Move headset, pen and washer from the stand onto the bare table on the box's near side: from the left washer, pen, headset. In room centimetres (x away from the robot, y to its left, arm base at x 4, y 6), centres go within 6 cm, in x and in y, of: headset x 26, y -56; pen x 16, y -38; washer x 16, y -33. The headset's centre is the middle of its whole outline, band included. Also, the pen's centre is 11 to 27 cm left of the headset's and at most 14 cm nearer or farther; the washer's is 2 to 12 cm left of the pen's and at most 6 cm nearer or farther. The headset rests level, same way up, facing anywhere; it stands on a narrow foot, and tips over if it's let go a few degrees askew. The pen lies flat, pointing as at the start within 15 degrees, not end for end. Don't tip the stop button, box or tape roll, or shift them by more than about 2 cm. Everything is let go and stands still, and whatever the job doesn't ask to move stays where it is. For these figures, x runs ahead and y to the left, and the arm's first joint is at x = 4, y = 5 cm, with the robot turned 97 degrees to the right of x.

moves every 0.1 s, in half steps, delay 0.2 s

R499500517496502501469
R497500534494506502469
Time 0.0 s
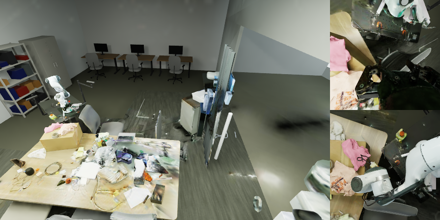C536 R076896793501595531551473582088e009783861

R494500562488512503473
R491496581483516505484
R488494597476518505494
R482492600472520506500
R480494584474518503500
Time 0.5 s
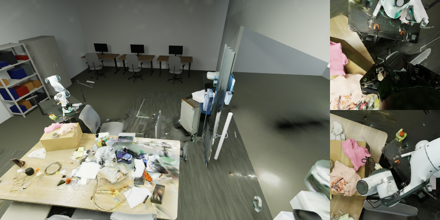C536 R077896803499596528555477580058e004784867

R477496581473518501500
R477498583473520501500
R482498569478518502500
R484498577478518502500
R487498587478520502500
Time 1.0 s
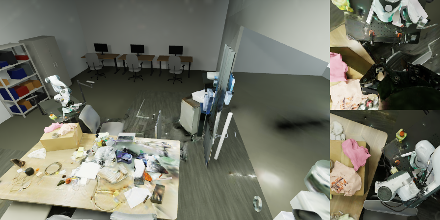C536 R074896819496599516563490577058e000791882

R488498578482518501500
R485496587482518501500
R482496590482518501500
R484496575485516500500
R483496580484518500500
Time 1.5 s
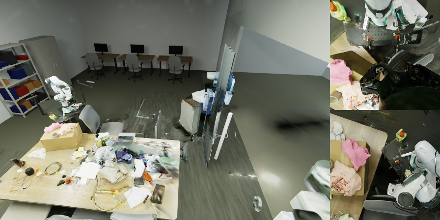C536 R074896831495600506569499572058e000800892

R482498584482520501500
R486498568486516502500
R485498573484516502500
R483500580484518502500
R485500566488516501500e456558512
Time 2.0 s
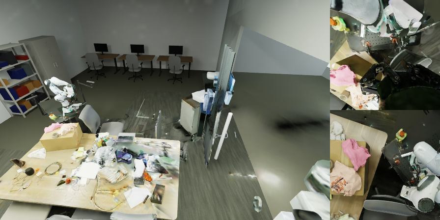C536 R072895846492600496575509565058e000812896

R485500573484516502500e459558509
R484498577484518502500
R486498562487516504500
R489500572485516504500
R490502582483518505500
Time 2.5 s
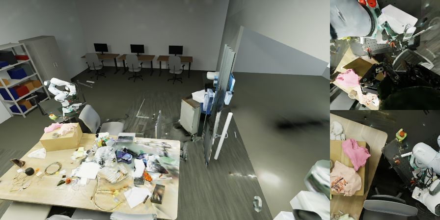C536 R070896857489599489580515558058e000818897

R493502571487516504500
R492510577485518506500
R494520583483520507500e516496519
R495518570486518508500e519494522
R495532572490522501500
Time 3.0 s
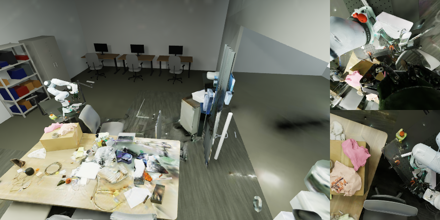C536 R069899870487597479585522548058e000822897

R498542575494530493500
R498534559498526494500
R502544553499526488500
R508550550500528484500
R509554547501528481500e482532503
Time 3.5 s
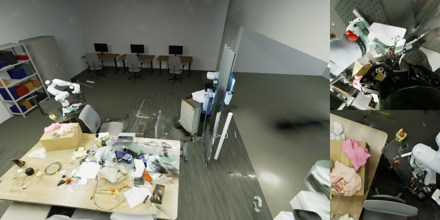C536 R069906880485596476591523535058e000824899

R507554533499524482500e482534501
R506550521500520484500
R508540512500518484500
R508534508500516485500
R508526508501512487500
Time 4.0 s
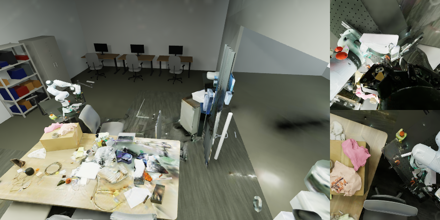C536 R070915887490597478596515522058e000827900

R508524506499510490500e485532504
R506522507499510490500e485534506
R507520504499510490500
R509520502499510488500
R511514501499508490500
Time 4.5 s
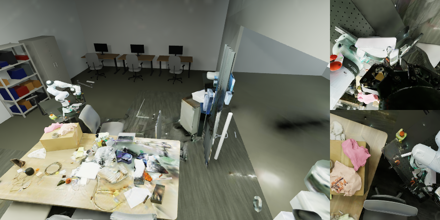C536 R070919889492597478598512517058e000829900

R508510500500506492500
R506504500500504494500
R506502500501504496500
R504502501
R504502501e492520502
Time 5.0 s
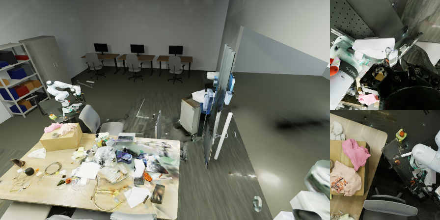C536 R071921889494597478599509514058e000831901

R504502501e492520502
R504502501
R504502499
R504502499
hold
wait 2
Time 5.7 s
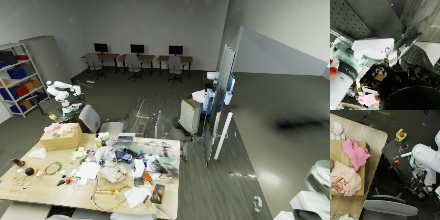C536 R071921889495597478599508514058e000832901

hold
hold
hold
hold
hold
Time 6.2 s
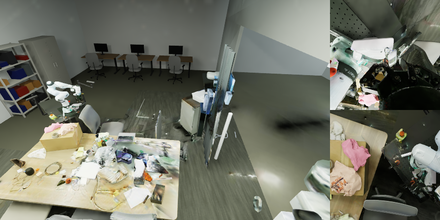C536 R071921889496598478599507513058e000833901

R498504501
R496508501
R496514501
R498518499500498500500
R498516499e497512503
R501516498e497512503
R503516497
R503514495
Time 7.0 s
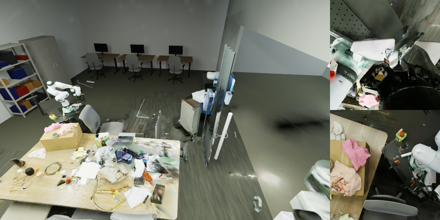C536 R070924889495598478599508513058e000834902

R505514495
R505516495
R507514494
R509516493e503508510
R510516493501494498500e503508510
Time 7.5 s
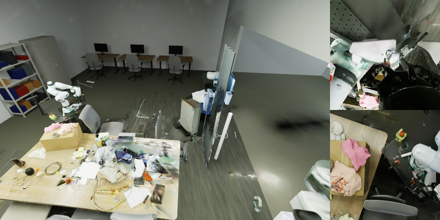C536 R069927889494597478599508511058e000836902

R510516493501494498500
R510514493499494498500
R510510493499492498500
R511506495499492498500
R512504497501492498500
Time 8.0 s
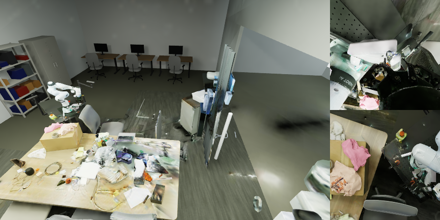C536 R069930888494597478599508511058e000838904

R512502497501492498500e501504502
R512500497501492498500e501504502
R512500497501492498500
R510500497499494498500
R508500498499494498500
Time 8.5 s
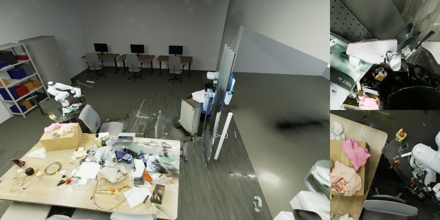C536 R070931888495597478599508511058e000838904

R508500498499494498500
R508498500501494498500
R508498500502494499500
R506498500502494499500
R506498498502494499500
R506498500502494499500
R506498500502494499500
R506498500502494499500
R506498500502494499500
R506498500502494499500
R506498500502494499500
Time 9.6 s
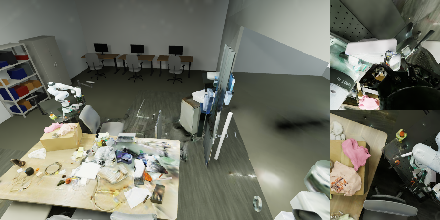C536 R070931888495597478599507511058e000839904

R506498500
R504498499
hold
hold
hold
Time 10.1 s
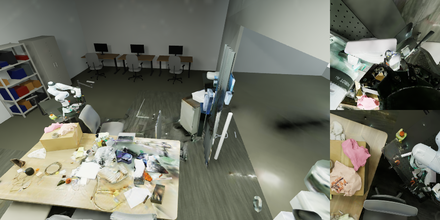C536 R070931888495597478599508513058e000839905

R502498501499498498460
R502500501500498500460
R501500502500500500460
R501500502500500500460
R501500502500500500460
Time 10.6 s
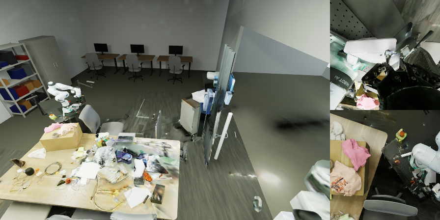C536 R071931887496597478599507514042e000839905

R501500502500500500460
R501500502500500500460
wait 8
R505488509
R506474515
R518466536
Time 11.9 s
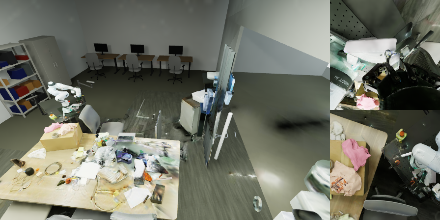C536 R071930887496597478599507514040e000839905

R528460555
R544442548
R556424536497504505490
R562402499498506507490
R562386470498504509490
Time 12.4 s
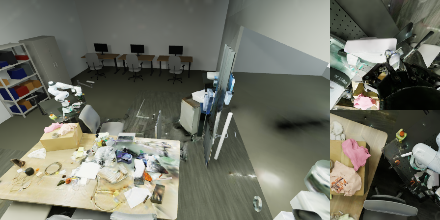C536 R078923894500598479599503516040e000837909

R560382440499502511490
R555382422501500510490
R547392406500496506490
R538400396497494503490
R525420402496492499490
